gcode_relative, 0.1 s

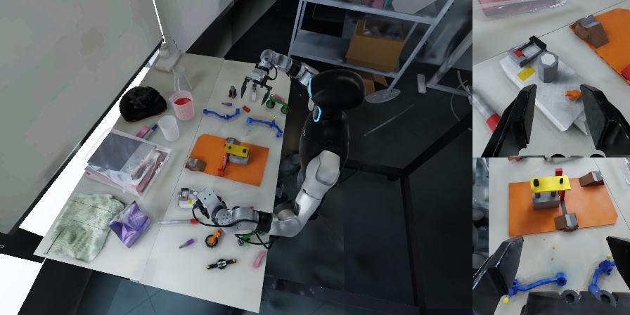R 258 -203 183, 25 77 -59, 96 -26 8, 82. L 376 210 70, 65 -56 -51, -63 -78 5, 40. Camera 200 532 902, 9 -53 -85, -99 -16 0

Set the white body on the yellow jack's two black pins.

T2 G91 G1 X-0.7 Y-0.6 Z-0.3 A0.1 B0.2 C-0.1 S39.1
